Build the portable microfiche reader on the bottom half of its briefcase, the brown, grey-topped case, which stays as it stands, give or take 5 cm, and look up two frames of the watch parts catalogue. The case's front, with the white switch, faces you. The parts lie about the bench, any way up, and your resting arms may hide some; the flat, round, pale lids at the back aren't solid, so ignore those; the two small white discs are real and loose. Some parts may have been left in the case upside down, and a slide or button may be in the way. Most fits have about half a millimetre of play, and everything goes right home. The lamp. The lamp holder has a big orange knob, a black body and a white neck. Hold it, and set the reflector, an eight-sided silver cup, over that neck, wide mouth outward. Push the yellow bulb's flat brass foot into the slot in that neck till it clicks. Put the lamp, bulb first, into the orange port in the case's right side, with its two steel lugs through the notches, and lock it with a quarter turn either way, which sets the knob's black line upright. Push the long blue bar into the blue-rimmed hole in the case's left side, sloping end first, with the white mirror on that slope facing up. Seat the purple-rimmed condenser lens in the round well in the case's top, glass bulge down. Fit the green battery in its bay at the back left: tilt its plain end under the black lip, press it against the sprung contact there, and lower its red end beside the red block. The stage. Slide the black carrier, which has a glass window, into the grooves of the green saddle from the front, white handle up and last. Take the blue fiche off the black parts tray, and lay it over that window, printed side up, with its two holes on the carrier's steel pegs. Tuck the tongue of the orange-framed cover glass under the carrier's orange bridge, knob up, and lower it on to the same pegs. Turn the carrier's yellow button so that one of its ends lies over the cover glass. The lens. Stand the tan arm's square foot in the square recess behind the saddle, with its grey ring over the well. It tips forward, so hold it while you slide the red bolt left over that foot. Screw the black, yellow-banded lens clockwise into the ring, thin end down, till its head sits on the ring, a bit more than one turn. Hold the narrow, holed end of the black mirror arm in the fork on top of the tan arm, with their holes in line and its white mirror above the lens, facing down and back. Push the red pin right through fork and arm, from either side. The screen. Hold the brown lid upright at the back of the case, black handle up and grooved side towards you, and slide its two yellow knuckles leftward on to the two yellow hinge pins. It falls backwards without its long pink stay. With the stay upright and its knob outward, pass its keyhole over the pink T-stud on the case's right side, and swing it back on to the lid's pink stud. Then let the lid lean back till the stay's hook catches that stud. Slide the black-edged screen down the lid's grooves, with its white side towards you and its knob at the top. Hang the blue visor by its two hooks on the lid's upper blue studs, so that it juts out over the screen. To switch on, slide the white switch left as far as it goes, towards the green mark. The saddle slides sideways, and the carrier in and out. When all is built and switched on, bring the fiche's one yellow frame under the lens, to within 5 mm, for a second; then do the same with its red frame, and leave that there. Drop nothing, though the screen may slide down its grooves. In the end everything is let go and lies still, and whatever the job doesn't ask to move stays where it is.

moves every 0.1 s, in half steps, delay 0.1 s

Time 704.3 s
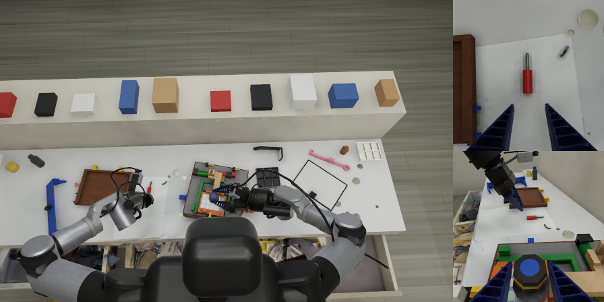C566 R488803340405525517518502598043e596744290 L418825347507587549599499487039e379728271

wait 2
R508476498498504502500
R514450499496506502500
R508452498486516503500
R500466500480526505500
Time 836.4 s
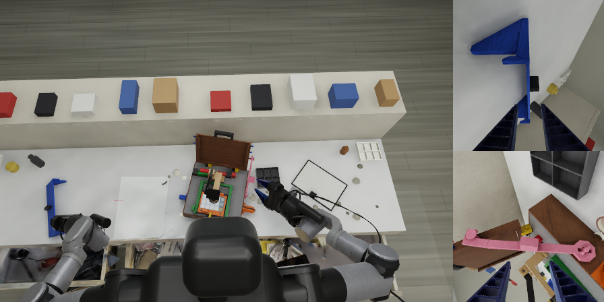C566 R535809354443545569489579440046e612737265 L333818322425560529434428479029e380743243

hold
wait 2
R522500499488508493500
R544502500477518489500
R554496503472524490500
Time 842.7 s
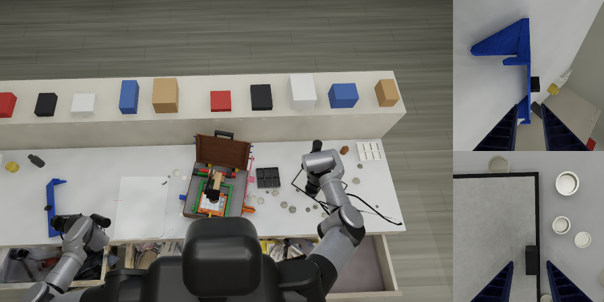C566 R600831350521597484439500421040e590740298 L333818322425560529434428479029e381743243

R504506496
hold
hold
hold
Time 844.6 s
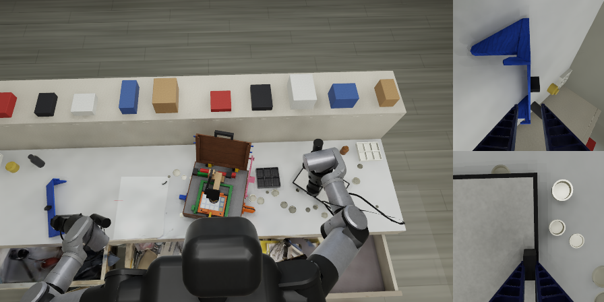C566 R601825349521596484441500420014e593738297 L333818322425560529434428479029e381743243

R469418516506468502490
R463424518506462502490
R463424520508462502490
R463424520510462503490
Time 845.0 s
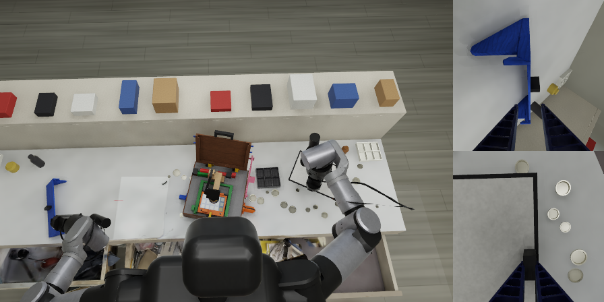C566 R595809352523597493461502408014e599732294 L333818322425560529434428479029e381743243

R463426518508462502490
R461426518508462502490
R463430520508462500490e512454505
R465434520508462498490e510452507
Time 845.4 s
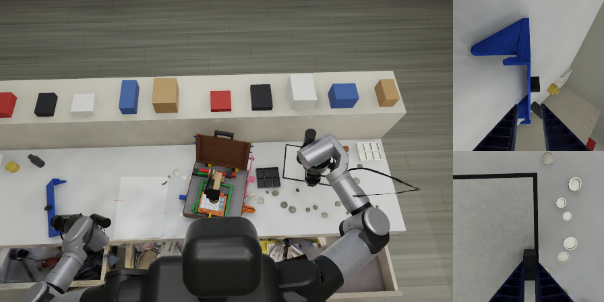C566 R587794355521598504488507401014e602725294 L333818322425560529434428479029e381743243

R465440518508460496490
R463446518508462496490
R463450516506462494490
R463450516506462494490
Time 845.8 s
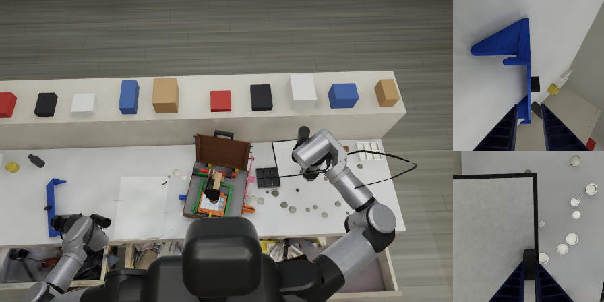C566 R580783359521596515516512402014e603718295 L333818322425560529434428479029e381743243

R463454516508464492490e497462510
R465458516508464492490e498460508
R465460516509462490490
R463462518509464490490
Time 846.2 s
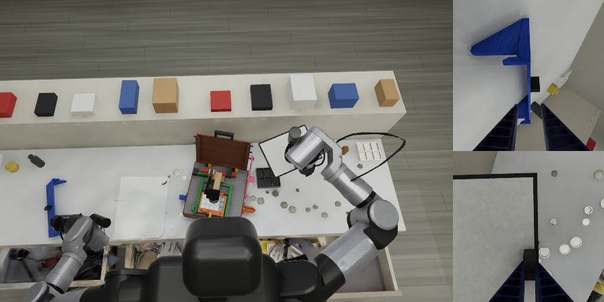C566 R573774362521594526543515411014e603712297 L333818322425560529434428479029e381743243

R463464518509464490490
R463466516509464490490
R463466516509464488490e491472510
R463466516509464488490e491468510
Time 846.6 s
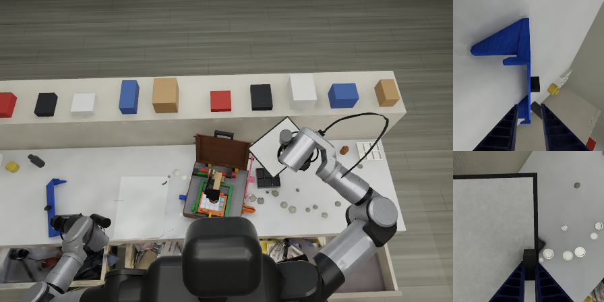C566 R566767366519591537566516427014e601710299 L333818322425560529434428479029e381743243

R465466516509464486490
R463466516509464486490
R461466516509464484490
R463466516509466484490
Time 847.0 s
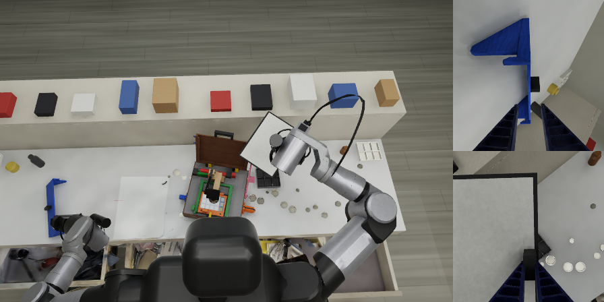C566 R558760369517587547584512448014e599705301 L333818322425560529434428479029e381743243

R463466516509468484490
R463466518511468483490e485474511
R477478511507480490490e492478506
R494492504502494498490
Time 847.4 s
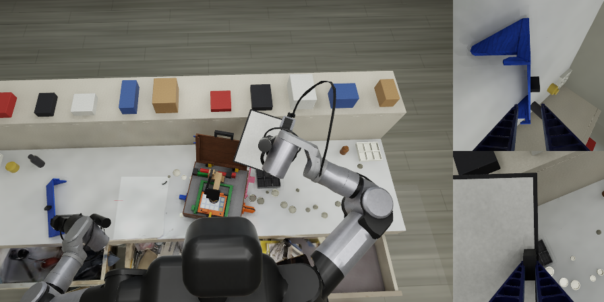C566 R551754372515582556595504469014e596702303 L333818322425560529434428479029e381743243

hold
hold
hold
R484484505504486492490
R469470510507474484490
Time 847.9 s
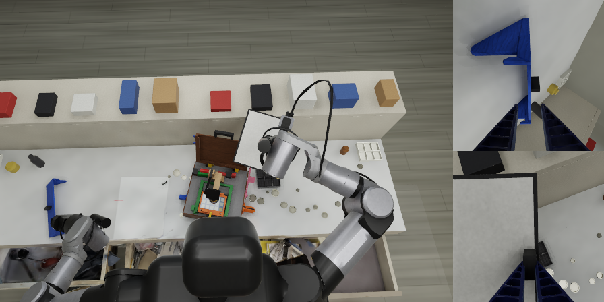C566 R551753373514581557596503472014e595701304 L333818322425560529434428479029e381743243

R461464514509468480490
R463466516511468479490
R463468516511470479490
R463470514511472479490
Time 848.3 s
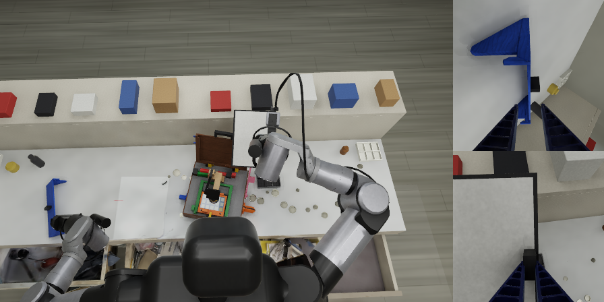C566 R543746376512575565599490493014e592699306 L333818322425560529434428479029e381743243

R463468514511472477490e477472509
R463468514511470475490e477468509
R463466516513472475490
R463468514511472477490
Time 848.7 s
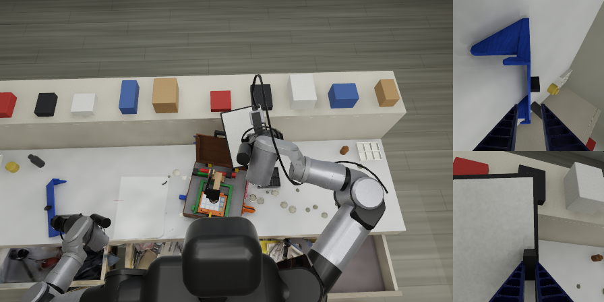C566 R536740379510567573595473512014e588694308 L333818322425560529434428479029e381743243

R463470514511472477490
R463468516513472477490
R461474514511472475490
R463474514511474475490
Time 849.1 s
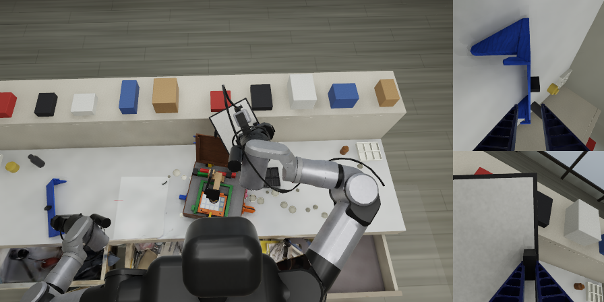C566 R529733382505560580584455528014e584692310 L333818322425560529434428479029e381743243

R463480514513476475490
R463484514514476473490
R461492512514476471490
R463492514514478473490
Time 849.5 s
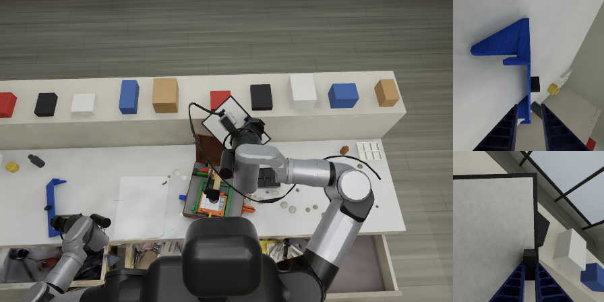C566 R521730385501551586568436537014e579691312 L333818322425560529434428479029e381743243

R463500514514480471490
R465502514516480471490
R465508514514482469490
R465508514514482469490e465496510
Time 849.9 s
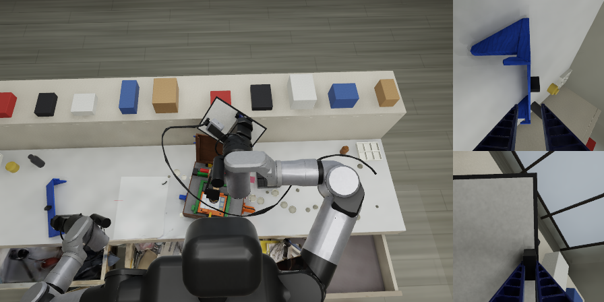C566 R514729388498542591546420538014e574691314 L333818322425560529434428479029e381743243

R463508514516482469490
R467508514516484469490
R465514514516484469490
R471512516514486473490
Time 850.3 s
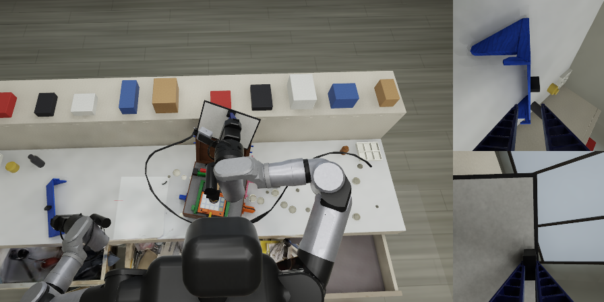C566 R506731391495532595522408533014e568692316 L333818322425560529434428479029e381743243

R481510511509490482490
R491508512505496490490
R495514512502498494490
R497514512502498496490
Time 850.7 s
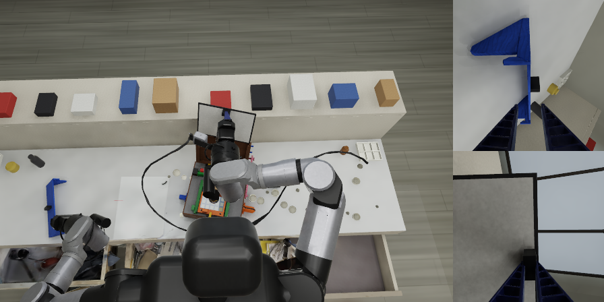C566 R502734394492528596509405528014e564693318 L333818322425560529434428479029e381743243

R499514510
R498510508502498496490
R498510508
R500512508502498496490
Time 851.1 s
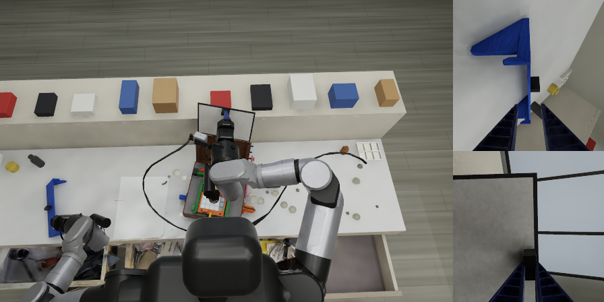C566 R502736396492527596507404527014e563695318 L333818322425560529434428479029e381743243

R500508508
R500504504
hold
hold
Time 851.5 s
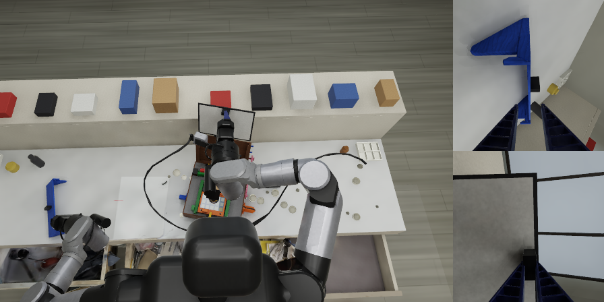C566 R502738397491526596505404527014e563696318 L333818322425560529434428479029e381743243

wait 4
R496504498500500498490
R492506494498502496490
R494504494
R494502496500502496490
R492502494500502494490
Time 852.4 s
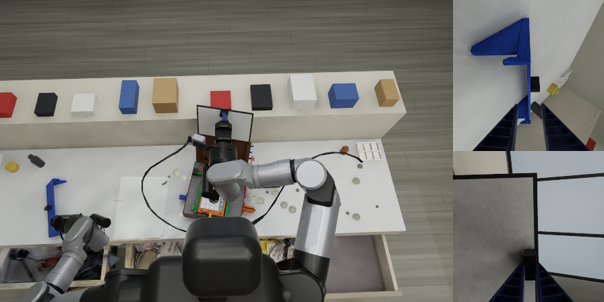C566 R501739396493527596503404527014e561696319 L333818322425560529434428479029e381743243

R492504496
R498504498
R502508498
R500508498
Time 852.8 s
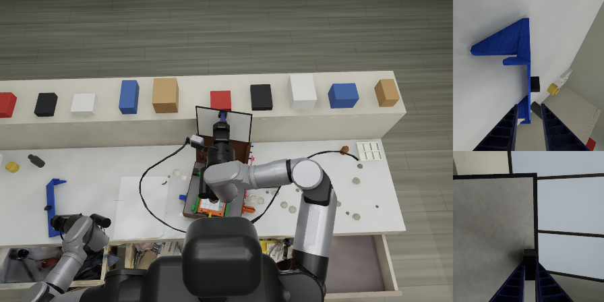C566 R500739395494527596501404527014e559696319 L333818322425560529434428479029e381743243

R498510496
R496506500
R496504502
R500502506
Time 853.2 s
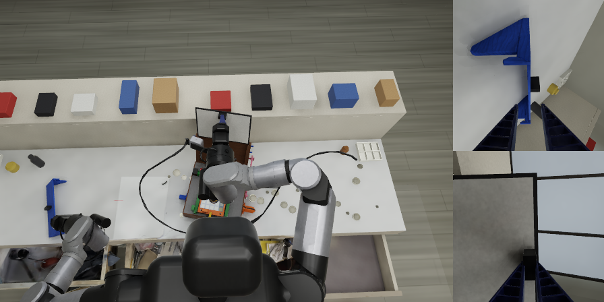C566 R499741395494527596501404527014e558697319 L333818322425560529434428479029e381743243

R500504506
R500506504
R498508500
R498510498
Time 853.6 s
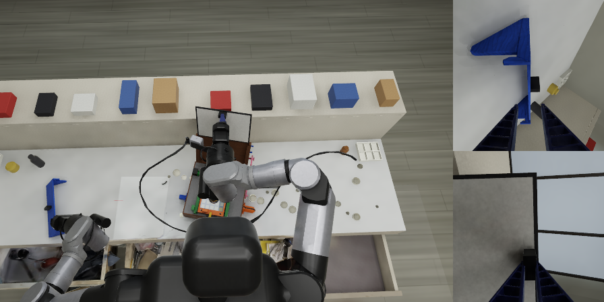C566 R499741396494527596501404527014e558698319 L333818322425560529434428479029e381743243

R498512496
R500500500500500500490
hold
hold
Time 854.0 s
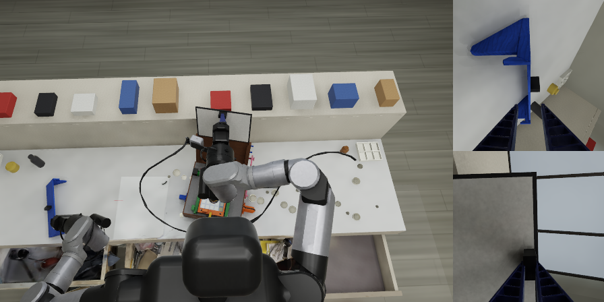C566 R499741396494526596501403526014e558698319 L333818322425560529434428479029e381743243

hold
R500504498
R500508496496500500490
R500510496
R498508496
R500504498
R500506498
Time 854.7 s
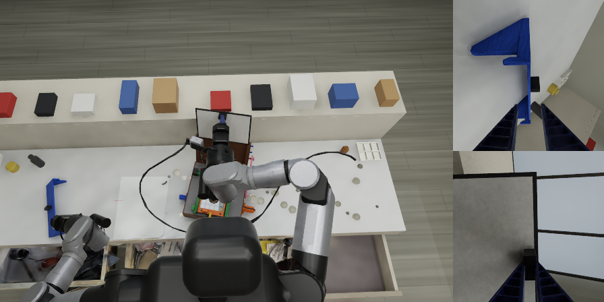C566 R499743396494528596501404528014e558698319 L333818322425560529434428479029e381743243

R500504498502496502490
R502504500502492504490
R504504500500492504490
R502504498500494504490
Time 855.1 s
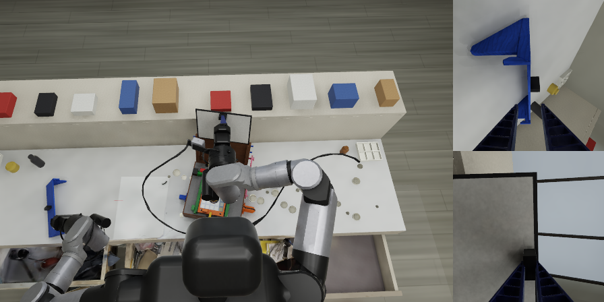C566 R500744396491527596501404527014e560699319 L333818322425560529434428479029e381743243

R502506496
R504506496500500504490
R504506496
R504504496502502504490
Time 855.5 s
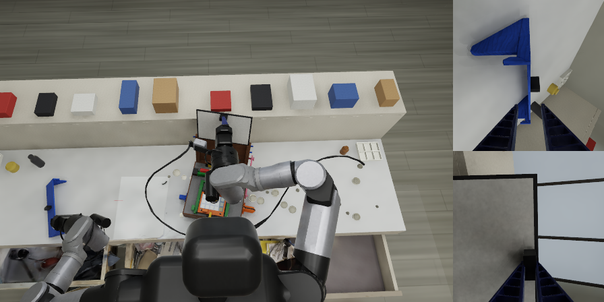C566 R500745395488527596503404528014e562699319 L333818322425560529434428479029e381743243

R504506496
R502508496500502502490
R500510496500504500490
R500512496
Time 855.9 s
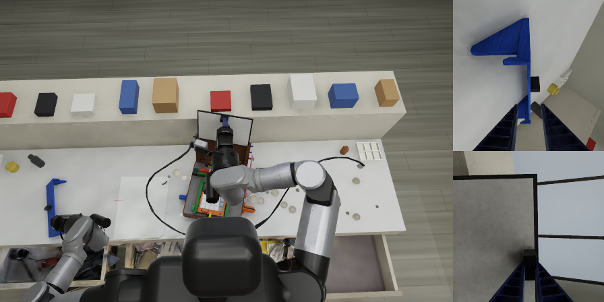C566 R501746395489526596505404527014e562700319 L333818322425560529434428479029e381743243

R500516496
R500516496
R500508498
R500508498
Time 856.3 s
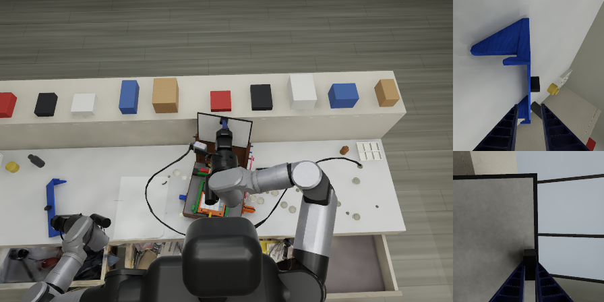C566 R501749394490526596505404527014e561702319 L333818322425560529434428479029e381743243

R500510498
R500510496
R500510496
R500512496
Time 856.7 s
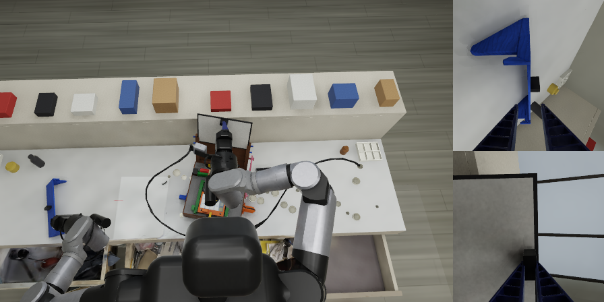C566 R501750393490526596505404527014e561703320 L333818322425560529434428479029e381743243

R500510496
hold
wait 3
R500502500500502500514
R500502500500502500507
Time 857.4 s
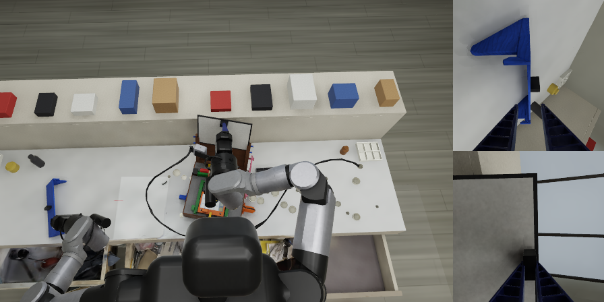C566 R501752393491526596505404527015e560704320 L333818322425560529434428479029e381743243

hold
hold
hold
hold
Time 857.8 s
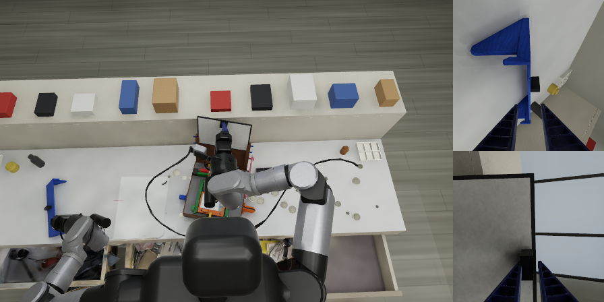C566 R501752393491526596505404527021e560705320 L333818322425560529434428479029e381743243

hold
R500520494
R499542488
R497556484
R499554486
R499554486e498550498
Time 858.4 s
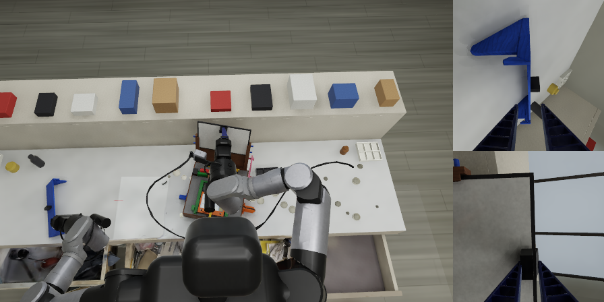C566 R500760391491526596506404527021e558710320 L333818322425560529434428479029e381743243

R499556486e500556496
R498536492
R498528494
R498528492
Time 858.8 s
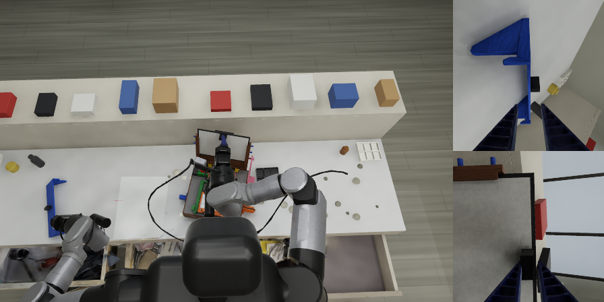C566 R500769388491526596506404527021e557718319 L333818322425560529434428479029e381743243

R499534490
R500518496e506526494
R500514496e508526494
R500516496
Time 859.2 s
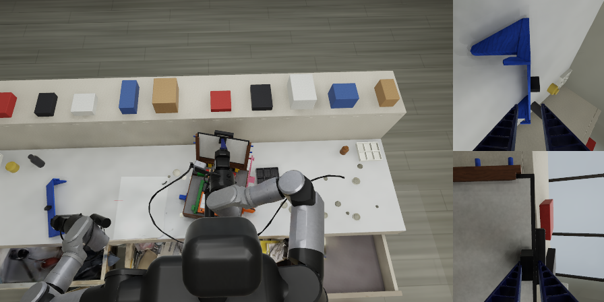C566 R499774387491526596505404527021e557723319 L333818322425560529434428479029e381743243

R500516496
R498514496
R500514496
R500512496e506522494
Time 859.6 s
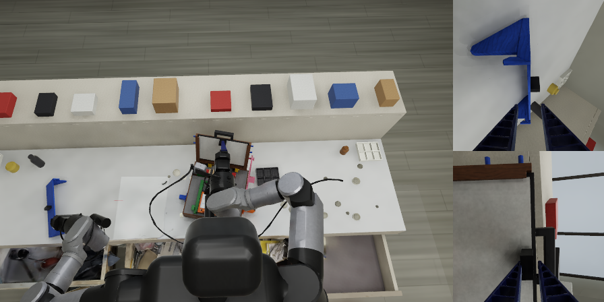C566 R500777386491526596506404527021e557726318 L333818322425560529434428479029e381743243

R498514496e506524492
R500510498
hold
hold
